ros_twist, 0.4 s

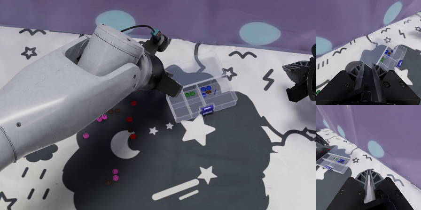R 619 -275 73, 62 48 -62, 62 -79 0, 0. L 595 -30 51, 47 -29 -83, -54 -84 -1, 18. Camera 89 -54 842, 49 3 -87, 6 -100 0

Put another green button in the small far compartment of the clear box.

right_twist: {linear: {x: 0.000, y: 0.000, z: 0.000}, angular: {x: 0.00, y: 0.00, z: 0.00}}
right_gripper: {position: 0.000}
left_twist: {linear: {x: 0.026, y: 0.257, z: -0.023}, angular: {x: 0.02, y: 0.04, z: 0.27}}
left_gripper: {position: 0.019}
